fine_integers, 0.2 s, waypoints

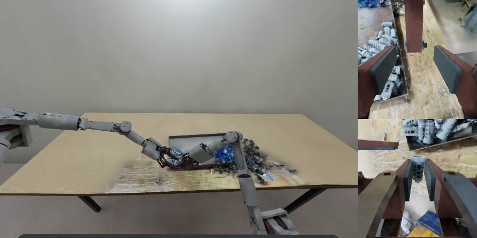R 499 -14 84, 9 64 -76, -11 -76 -64, 15. L 504 20 98, -11 -75 -65, -99 15 0, 48. Base. Head 0 36. Camera 109 0 679, 81 0 -59, 0 -100 0
49903,-1374,8421,-24355,1718,-590,1509,50378,2010,9800,15611,-18118,7257,4767,0,0,0,0,6283

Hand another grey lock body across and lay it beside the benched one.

49884,-1356,8440,-24347,1711,-585,0,50198,1109,9420,15595,-18105,7271,4937,-8,-6,-6,0,6267
